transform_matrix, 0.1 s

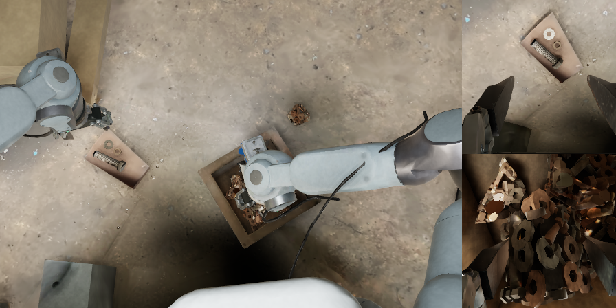R 305 -66 47, 0 2 -100, 23 -97 -2, 69. L 452 275 211, 1 0 -100, 16 -99 0, 69. Camera 107 20 1450, 21 -2 -98, -10 -99 0
right matrix: 0.973 0.230 0.003 0.305 0.230 -0.973 0.016 -0.066 0.007 -0.015 -1.000 0.047; gripper: 0.069
left matrix: 0.987 0.160 0.008 0.452 0.160 -0.987 0.003 0.275 0.009 -0.002 -1.000 0.211; gripper: 0.069

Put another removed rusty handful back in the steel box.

right matrix: 0.974 0.227 0.002 0.304 0.227 -0.974 0.013 -0.068 0.005 -0.012 -1.000 0.045; gripper: 0.028
left matrix: 0.987 0.160 0.008 0.452 0.159 -0.987 0.004 0.275 0.008 -0.003 -1.000 0.211; gripper: 0.070
